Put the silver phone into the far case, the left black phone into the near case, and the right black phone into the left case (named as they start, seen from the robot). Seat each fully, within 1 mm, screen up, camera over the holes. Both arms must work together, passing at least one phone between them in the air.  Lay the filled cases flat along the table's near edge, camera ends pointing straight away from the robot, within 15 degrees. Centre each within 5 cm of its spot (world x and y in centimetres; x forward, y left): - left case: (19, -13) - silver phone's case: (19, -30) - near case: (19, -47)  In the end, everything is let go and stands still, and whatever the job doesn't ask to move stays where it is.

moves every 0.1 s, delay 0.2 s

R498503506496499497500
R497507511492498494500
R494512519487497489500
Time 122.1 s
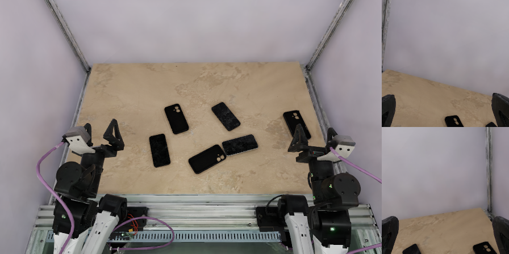C560 R585647333506488599599515496088 L433648338503494600594466495088

R492514523484496485500
R490513523483494482500
R490511522484494480500
R491511520484494479500
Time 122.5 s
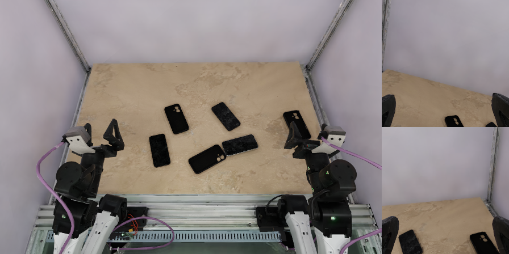C560 R583653340502502600600507498088 L433648338503494600594466495088

R488513520484491479500
R488514519485490479500
R489514518485490479500
R487515517486488479500
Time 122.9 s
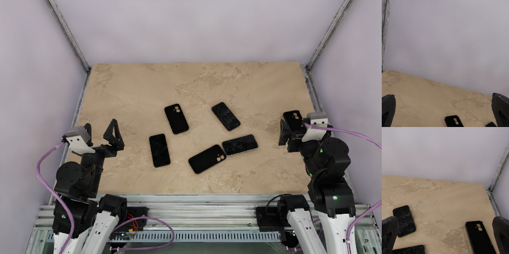C560 R579661348496525597599488507088 L433648338503494600594466495088

R484514516486486479500
R485515515487486479500
R484515514487485480500
R484515513488484480500
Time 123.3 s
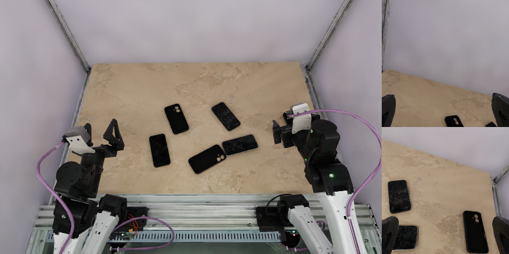C560 R575669355492544589593472522088 L433648338503494600594466495088

R484515512488483481500
R483515511488482481500
R483516510488482482500
R483516508489481483500
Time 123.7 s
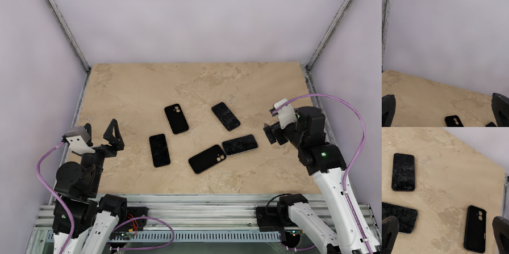C560 R571678359489561579583462541088 L433648338503494600594466495088

R483518507489481483500
R483518506489480484500
R482516506489479484500
R483518505488479485500
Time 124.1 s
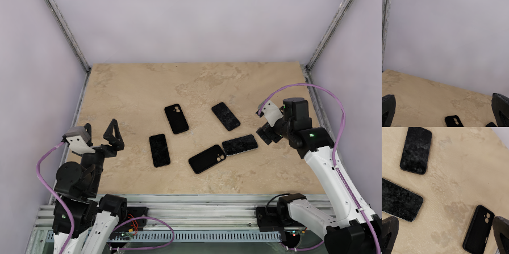C560 R566688362487575565567458561088 L433648338503494600594466495088

R483519503488478485500
R483520501488478486500
R483521500488477487500
R483522499487477487500
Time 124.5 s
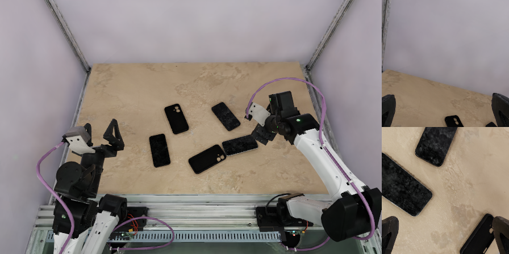C560 R562695364488584552550460577088 L433648338503494600594466495088

R483522498487476488500
R483522496487476489500
R483522494487476489500
R484522492486476490500
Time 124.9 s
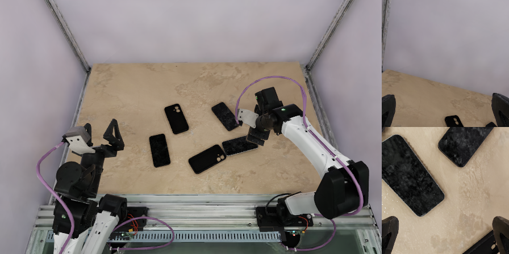C560 R557705365490593536528468590088 L433648338503494600594466495088

R484523492485475490500
R487522490486476491500
R489518489487479493500
R490513489489482494500
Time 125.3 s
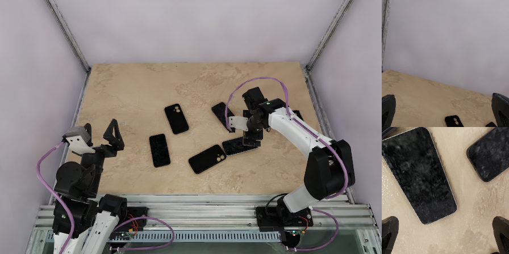C560 R553715364494598521505480598088 L433648338503494600594466495088

R492505492492487497500
R493503493493488497500
R495502492493490498500
R494503492493490498500
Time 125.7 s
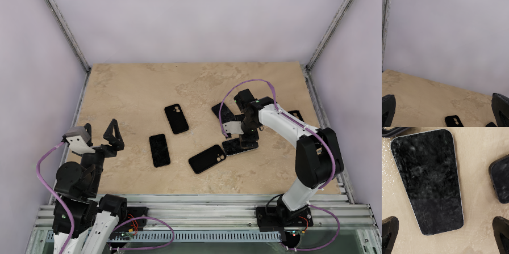C560 R551721363497599511489489599088 L433648338503494600594466495088

R494504491493491498500
R494504491493491498500
R494503491493491498500
R495502492494492498500
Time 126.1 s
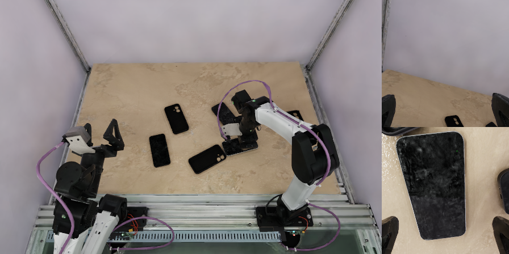C560 R550723362499600506482494598088 L433648338503494600594466495088

R496499493495494499500
R497496493496495499500
R498495494496496500500
R498494495497497500500
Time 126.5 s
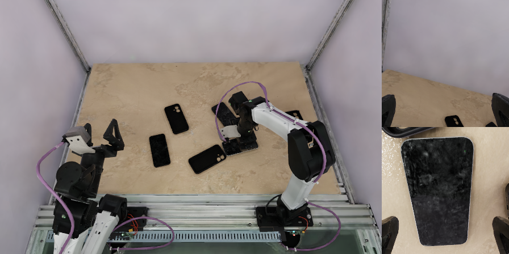C560 R549726361500600503477497597088 L433648338503494600594466495088

R498495494497498500500
R498496495497498500500
R499498495
R499499497
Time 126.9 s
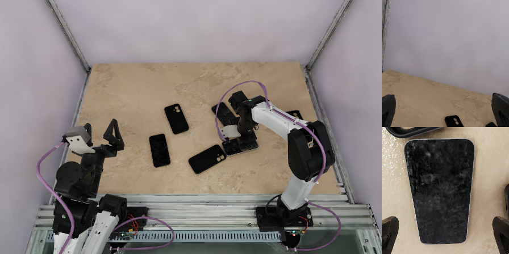C560 R549725361500600502475498597088 L433648338503494600594466495088

hold
hold
hold
hold
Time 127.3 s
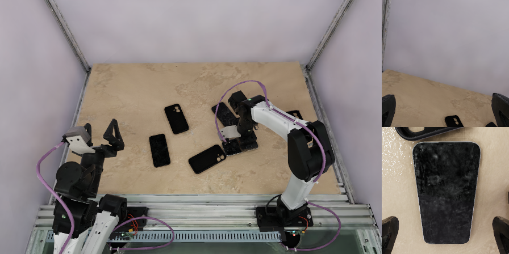C560 R548724360500600500474500596088 L433648338503494600594466495088

hold
L506503506496503502500
L512507512492505504500
L522512520487509508500
L529512523485512510500
R500500501501510500500 L533509522485514512500
R500500501501520500500 L533508519486514512500
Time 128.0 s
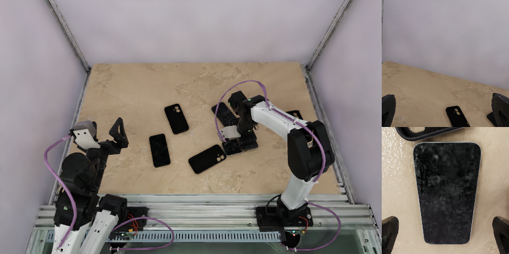C560 R548724360500600500474501596088 L436654343508506600595469494088

R500500501501519500500 L523501511492510509500
R500500501501534500500 L524502509493511509500
R500500501501548500500 L526503509493512509500
R500500501501543500500 L521496506496510507500
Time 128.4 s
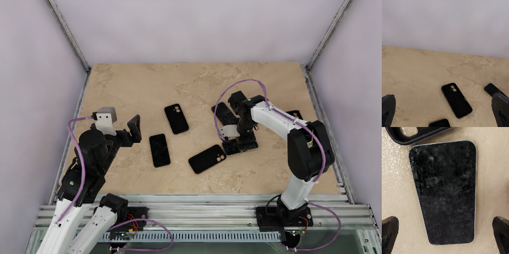C560 R548724360500600500485501599088 L446661351519526595597478487088

R500500501501550500500 L526502508493511508500
R500500501500555500500 L528506508492512510500
R500500501501547500500 L524499505495510508500
R500500501501551500500 L526504507494511509500
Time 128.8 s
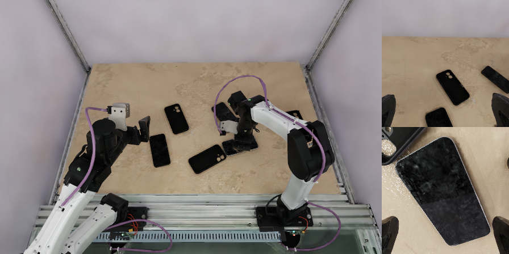C560 R548724360500600499525500597088 L454666354526538589596484479088

R501500501501556500500 L527508505493512509500
R501500501501548500500 L523501503495510507500
R501500501501552500500 L526502503495512507500
R501500501501556500500 L528505502494513508500
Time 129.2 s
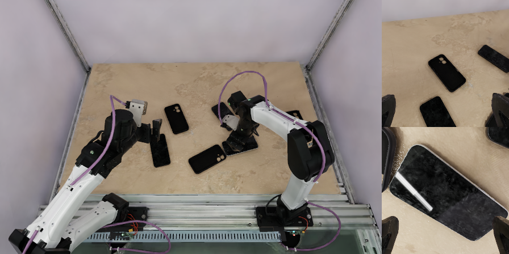C560 R548724360500600499570500571088 L464675357531555578594491469088

R501500501501549500500 L525503502495511507500
R501500501501552500500 L528508501494512508500
R501500501501556500500 L529510499493513508500
R501500501501549499500 L525505499495512507500
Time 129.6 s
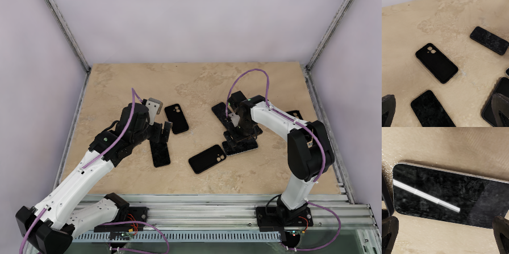C560 R548724360500600499594500534088 L472681358534565568591495459088

R501500502501552499500 L527509499494513507500
R501500502501555499500 L528512497494513508500
R501500502501549499500 L525508497495512507500
R502500502501552499500 L527512495494513508500
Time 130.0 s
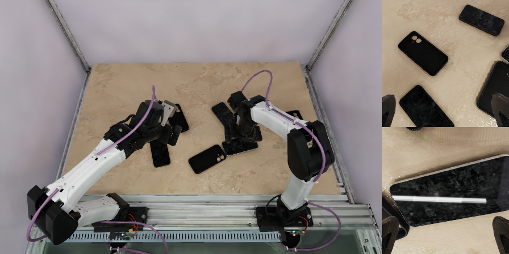C560 R547724360499600499599500488088 L479688358534575557586499449088

R502500502501555499500 L527514493493513508500
R502500502501550499500 L524509494495512507500
R502500502501552499500 L526514492494513508500
R502499502501555499500 L525516490493513508500
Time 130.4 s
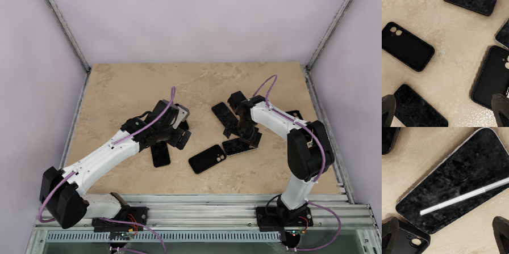C560 R547724360499600499587500450088 L486696356533582546580501441088

R502499502501550499500 L524513492494512507500
R502499502501544499500 L524517489493513508500
R502500502501538499500 L523519487493513509500
R502500502501531499500 L522515488494512507500
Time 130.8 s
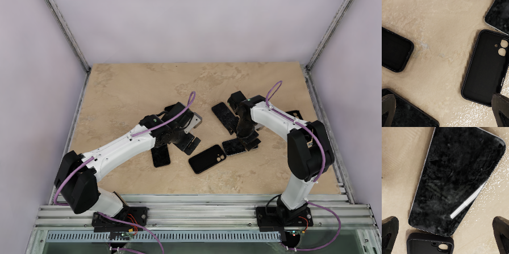C560 R547724360499600499552500415088 L494705353529590533572503431088

R505503503501522499500 L522518485493513508500
R507505503501514499500 L519518485492513508500
R509507504501509499500 L519516485493512508500
R509507503501506499500 L514509489495509505500
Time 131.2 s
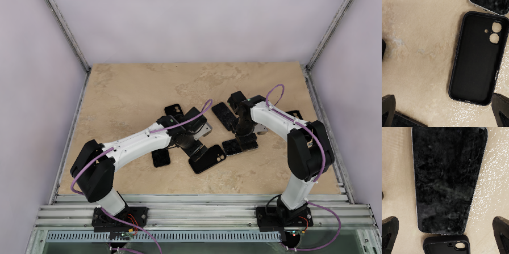C560 R547724360499600499533499405088 L501714348523595522563503422088

R510509502501505499500 L510506490496508504500
R512510501500504498500 L508502491497507503500
R514512500500504498500 L509502492497507503500
R514512499499504498500 L509503492497507503500
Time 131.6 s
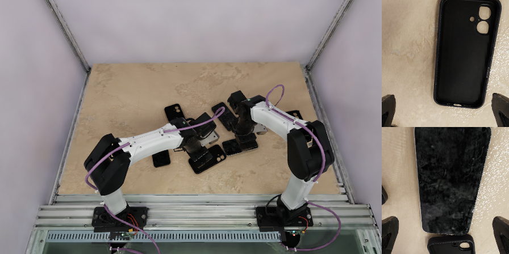C560 R547725361498600501531501405088 L504720345518597515557502418088

R514512498499503498500 L508502492497506503500
R513511498499503498500 L507500494497505502500
R512511497499502498500 L507499494498505502500
R512511497499502498500 L506499495498505502500
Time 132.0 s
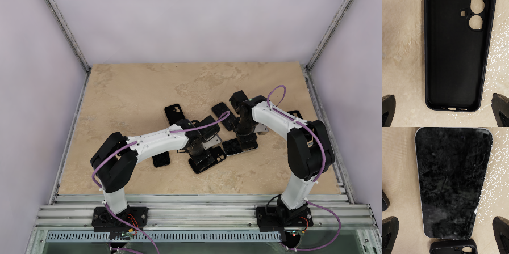C560 R548726362498600501529502404088 L505724343515598511553502415088

R512511497499502498500 L506499494498505502500
R512511497499502498500 L505497496498504501500
R511510497499502498500 L504495497498503500500
R510509496498501498500 L504493498
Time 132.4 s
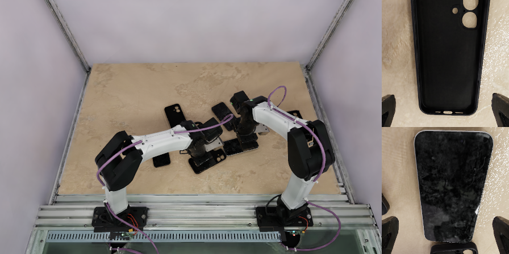C560 R549726362498600501529502404088 L506726341513599509550501414088

R510509496498501498500 L503492499
R510509496498501498500 L503492499
R510508497499502498500 L503492499
R508506497 L502493500
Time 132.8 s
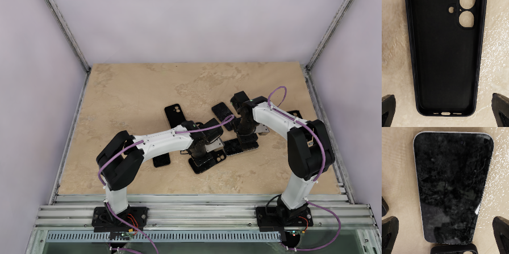C560 R550727362498600501529501404088 L507726341513599508550501413088

R505504498 L501496499
R503501500
R502500501
R502499501
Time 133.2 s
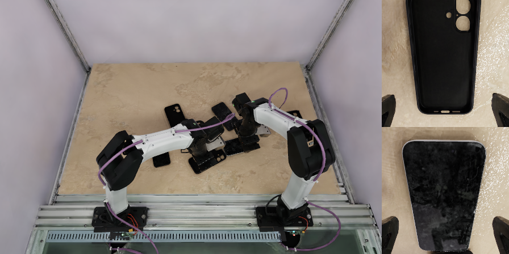C560 R551729361498600499528500404088 L507724341514599508549500413088

R502499501
hold
hold
hold
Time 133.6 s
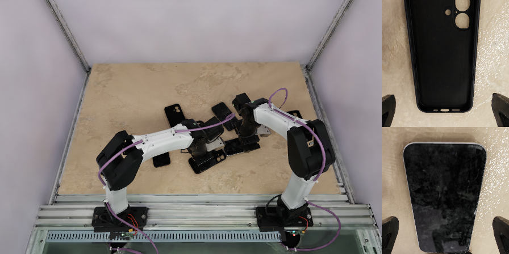C560 R552729361499600500528500404088 L507724341513599507549500413088

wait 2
L501507501
L501514502
R502503501 L501520502
R505506503 L500524501
R506510503 L497524499
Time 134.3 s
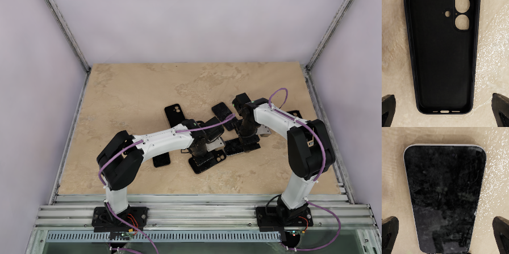C560 R552729361500600500528500404088 L508725342514599508549500413088

R504512503 L496521498
R501514501 L497518499
R499515501 L497517499
R499515501 L498518499
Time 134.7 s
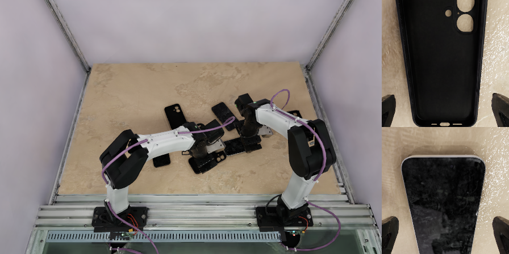C560 R554731362499600500526501403088 L508730342514599508548500413088

R499515502 L497518498
R498512503 L497516498
R499511502 L496515498
R499510502 L496514498
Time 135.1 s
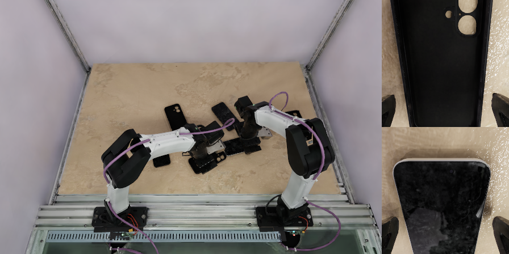C560 R554734362499600500526500403088 L509732342514599508548500413088

R499510501 L495515497
R499511501 L495516497
R499510500 L495514497
R500509499 L495512497
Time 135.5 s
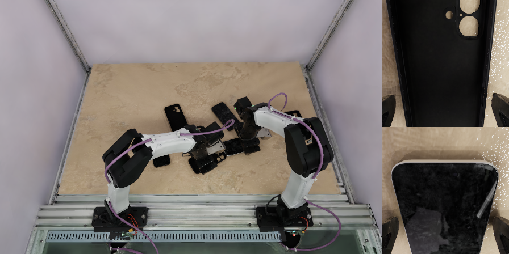C560 R554736362499600501526501404088 L509734342515599508548500413088

R500509498 L495510497
R500509498 L495509497
R500509498 L494509497
R500509498 L494509497
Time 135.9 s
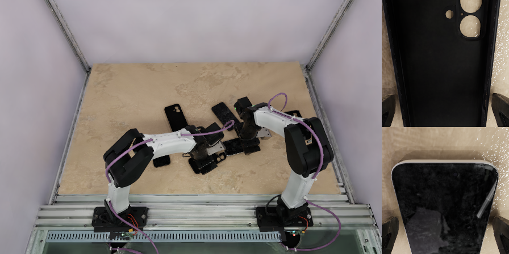C560 R554736362499600501526501404088 L509735342515599508548500413088

R500509498 L495508497
R500509498 L497505498
R500509499 L497505498
R500509498 L497505498
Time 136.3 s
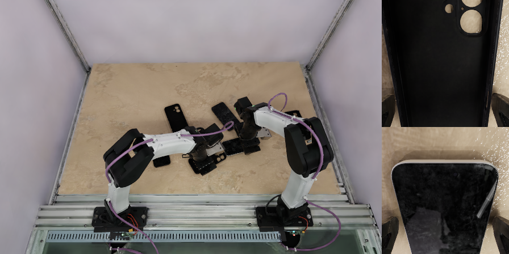C560 R554736362499600501526501404088 L508736342514599508548500413088

R500509498 L497505498
R500509499 L497505498
R500509498 L497505498
R500509498 L497505499
R500509498 L497505498
R500509499 L497505498
R500509499 L497505498
R500503498 L497502498
R500498498 L497498498
R500498499 L497498498
L497499499
L497499499500500501480
L497499498500500501480
L497499498500500501488
L497498499500500501493
L497499499500500501493
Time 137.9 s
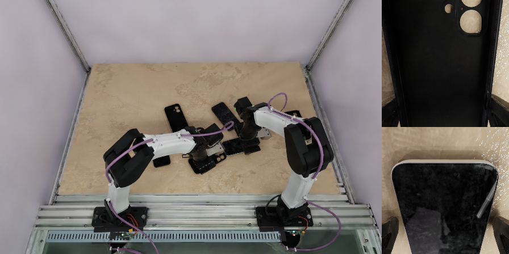C560 R554736362499600501526501404088 L508736342514599508548500412076

L497499498500500501493
R499498500499500499460 L497499498
R499498500499500499460 L497499498
R499498501500500500460 L497499498
R499498502500500500460 L497499498
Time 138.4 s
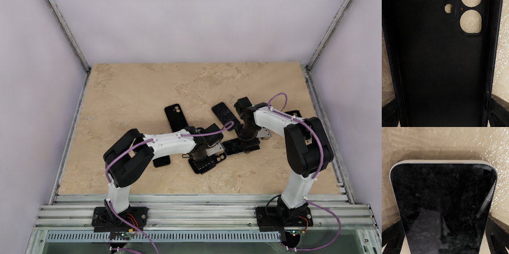C560 R554736362499600500526500404071 L508736342514599508548500412076

R499498501500500500460 L498499498
R499498501500500500460 L499499499
R499498501
R499498501
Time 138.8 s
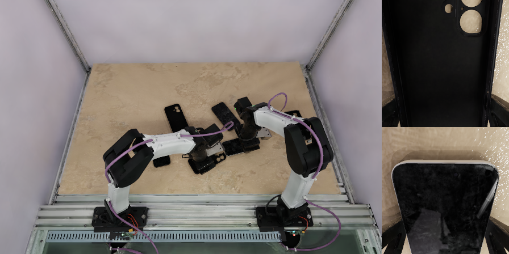C560 R554736362500600500526500404071 L508736341514599508548500412076

R499498501
hold
R500488501
R501477501
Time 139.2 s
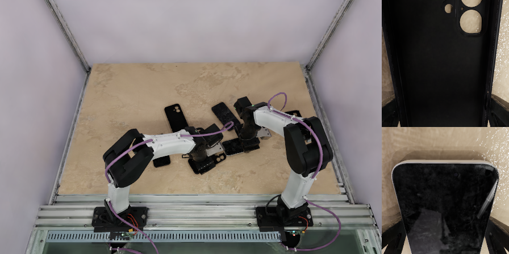C560 R554736362500600500526500404071 L508736341514599508548500412076

R507470503500494500490 L500488500
R513466506501487501490 L500477500
R524469508501480501490 L504470498500493500490
R533471509501476501490 L513464500501487498490
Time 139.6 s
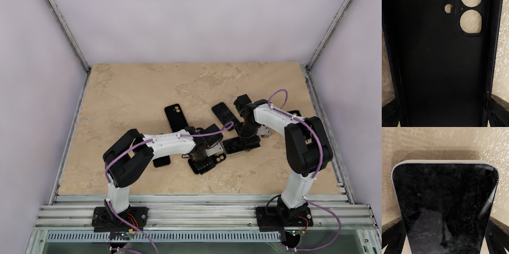C560 R554732363500600498529498404071 L507735341513599507548500412076

R537475511502472502490 L527464501503480496490
R537478512503470502490 L533468501504474496490
R537482513503468502490 L536475500505470496490
R536484514504468502490 L536484499504468498490
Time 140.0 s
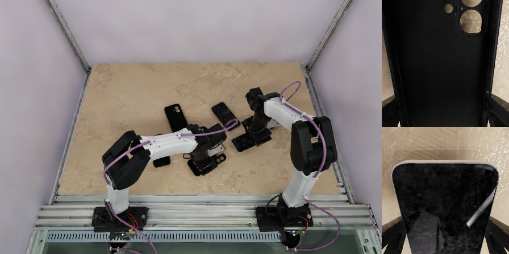C560 R566728366501600496548496412071 L510727337510599506557499418076

R535486516504467502490 L535495499503466499490
R536489516503467501490 L535501500502466500490
R536491516502467501490 L534502500502465500490
R536494515501467501490 L536500500503465499490
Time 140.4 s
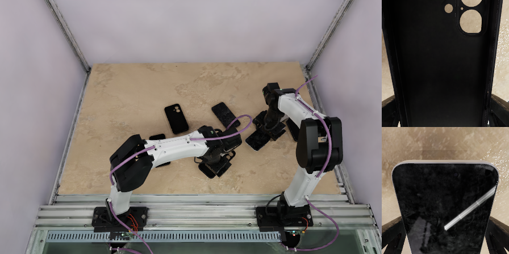C560 R576725370500600498567498426071 L519723333509599510573500432076

R537495514501467501490 L537500500504465499490
R537495514501468501490 L536502499504466499490
R537494515502468501490 L534506498504466500490
R537494515502468501490 L532509498503465500490
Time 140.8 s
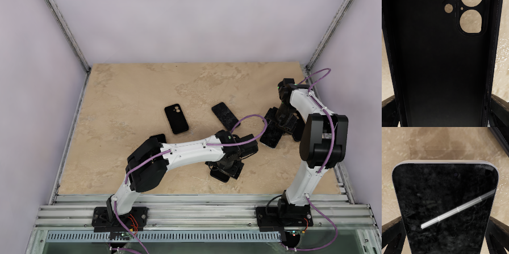C560 R590725375500600498586499450071 L531723329505599512590500457076

R537494515502467500490 L528514500503466500490
R537493515501467500490 L524519501504468500490
R537494515501468500490 L516522504504474500490
R534494514501470501490 L511521507504481500490
